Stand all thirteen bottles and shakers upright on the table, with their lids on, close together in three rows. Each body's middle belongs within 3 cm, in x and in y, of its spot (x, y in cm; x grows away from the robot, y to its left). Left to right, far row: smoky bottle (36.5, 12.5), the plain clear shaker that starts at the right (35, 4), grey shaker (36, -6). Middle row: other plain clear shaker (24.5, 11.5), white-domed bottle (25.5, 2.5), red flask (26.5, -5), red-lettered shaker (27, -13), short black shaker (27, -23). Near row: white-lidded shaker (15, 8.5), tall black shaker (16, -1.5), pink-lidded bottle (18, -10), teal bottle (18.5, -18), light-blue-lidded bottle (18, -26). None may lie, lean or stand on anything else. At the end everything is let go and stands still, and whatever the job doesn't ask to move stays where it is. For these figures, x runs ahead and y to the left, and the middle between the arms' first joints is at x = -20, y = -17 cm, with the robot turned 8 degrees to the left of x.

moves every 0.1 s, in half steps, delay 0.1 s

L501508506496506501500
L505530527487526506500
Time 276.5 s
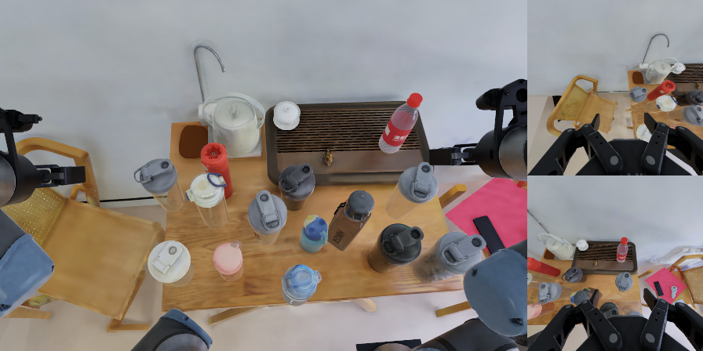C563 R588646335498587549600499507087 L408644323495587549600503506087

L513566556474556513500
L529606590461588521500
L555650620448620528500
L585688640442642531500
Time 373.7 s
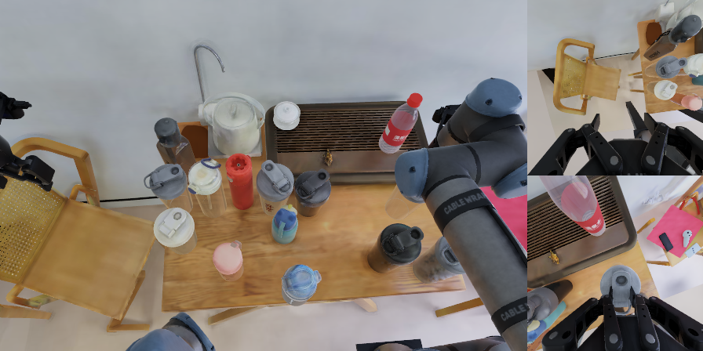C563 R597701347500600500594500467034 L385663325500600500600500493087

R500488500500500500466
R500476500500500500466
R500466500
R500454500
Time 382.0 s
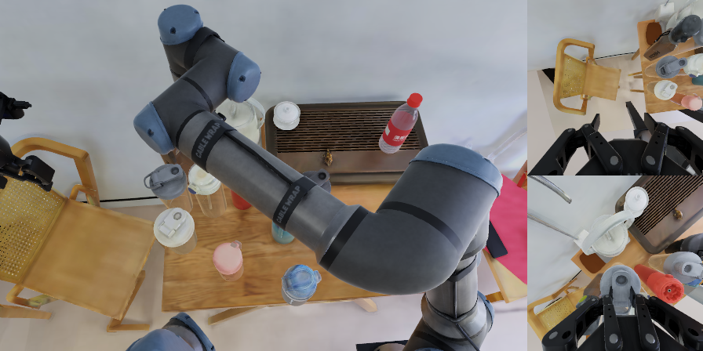C563 R465689376500600500577500436034 L385663325500600500600500493087

R500546500
R500548500
R500550500
R500548500
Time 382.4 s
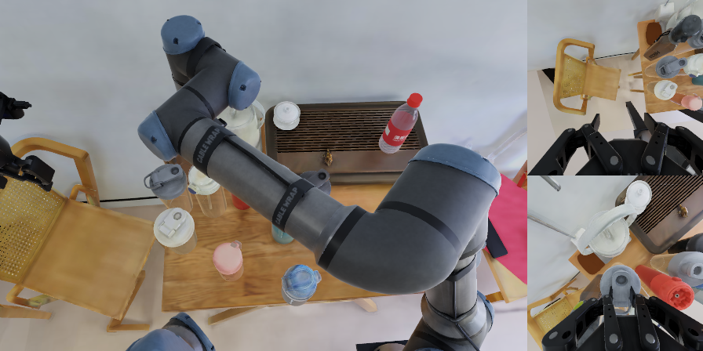C563 R465694376500600500577500436034 L385663325500600500600500493087

R500542500
R500534500
R500526500
R502518498
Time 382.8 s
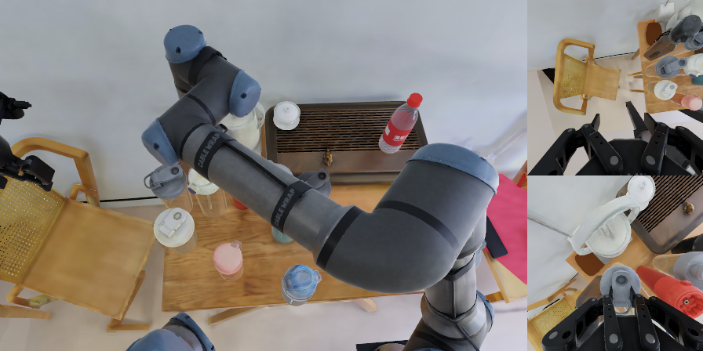C563 R465699376500600500577500436034 L385663325500600500600500493087

R502512498500500500515
R502508498500500500515
R500506500500500500515
R500502500500500500515
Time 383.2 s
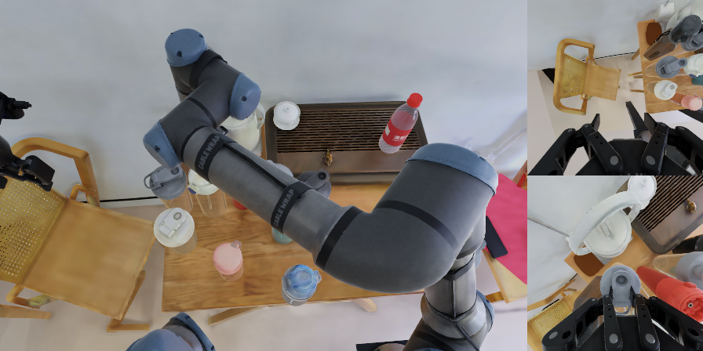C563 R465700376500600500577500436034 L385663325500600500600500493087

R500490500500500500514
R500478500
R500466500
R500454500
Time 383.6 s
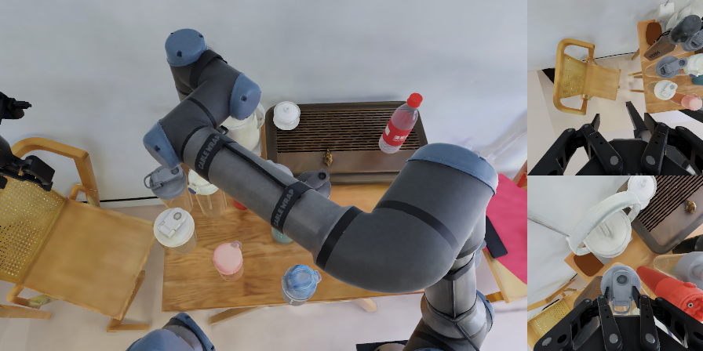C563 R465700376500600500577500436049 L385663325500600500600500493087

R500448500
R500446500
R500446500
R500454500
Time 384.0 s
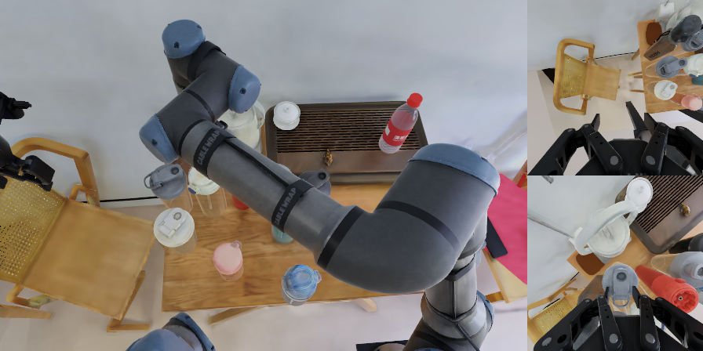C563 R465695376500600500577500436049 L385663325500600500600500493087

R500454500
R500452500
R500450500
R500452500
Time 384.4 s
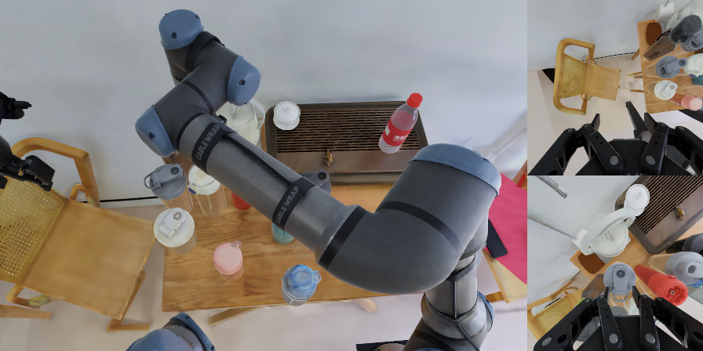C563 R465690376500600500577500436049 L385663325500600500600500493087

R500450500500500500535
R500450500500500500535
R500460500500500500535
R500472500500500500535
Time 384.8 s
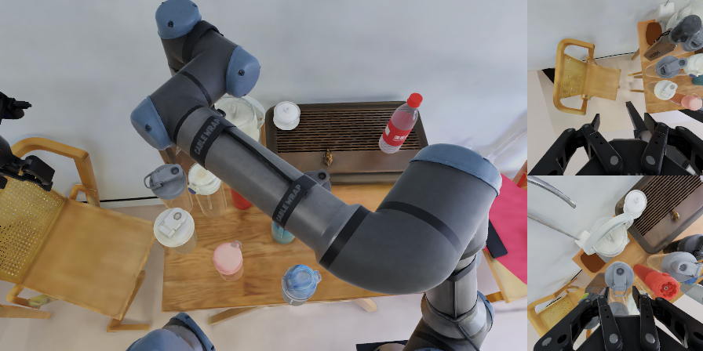C563 R465685376500600500577500436049 L385663325500600500600500493087

R500484500500500500523
R500490500500500500510
R500496500
hold
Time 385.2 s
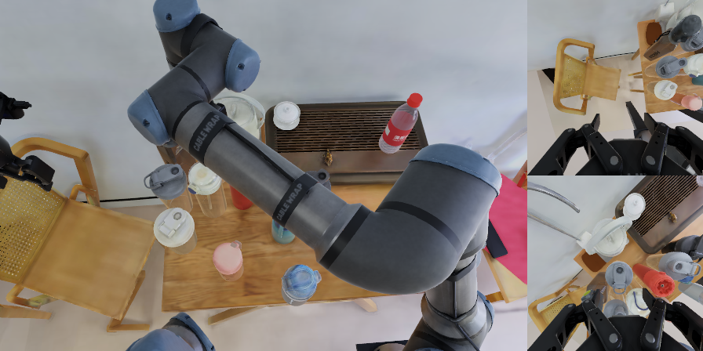C563 R465681376500600500577500436084 L385663325500600500600500493087

hold
hold
hold
hold
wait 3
